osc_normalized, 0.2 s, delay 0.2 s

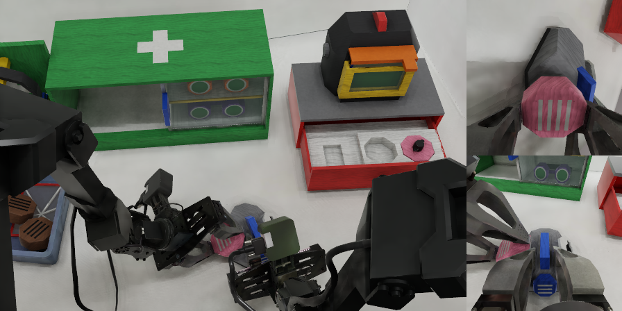R 243 -7 55, 85 24 -47, 27 -96 -1, 21. L 245 46 47, 20 -69 -69, 17 -67 72, 56. Camera -104 59 826, 55 -4 -83, -7 -100 0

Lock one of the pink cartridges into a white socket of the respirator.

[-0.045, -0.054, 0.189, 0.003, 0.038, 0.068, 0.40, 0.012, -0.002, 0.002, -0.003, 0.028, 0.029, -1.00]
